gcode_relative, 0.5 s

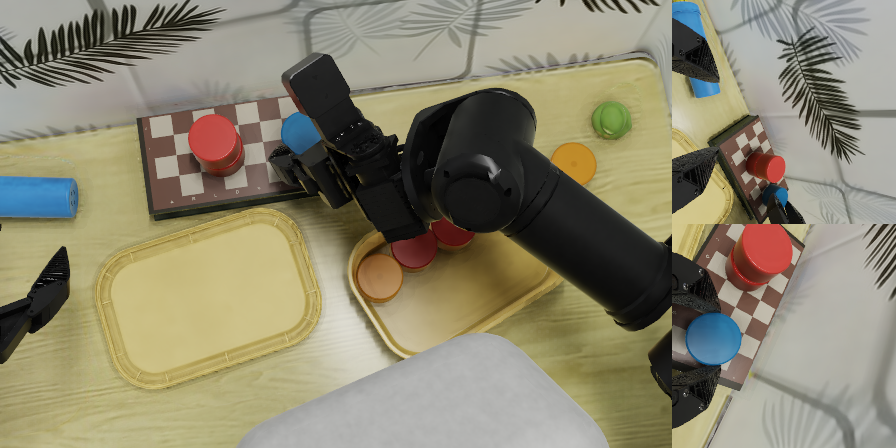R 465 9 79, 51 26 -82, 44 -90 -1, 53. L 364 297 197, 71 -39 -58, -48 -88 0, 65. Camera 147 24 1119, 20 -3 -98, -16 -99 0

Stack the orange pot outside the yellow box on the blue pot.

T1 G91 G1 X0.8 Y0.0 Z1.5 A-0.1 B-0.3 C0.1 S66.2
T2 G91 G1 X0.0 Y0.0 Z0.0 A0.0 B0.0 C0.0 S66.4
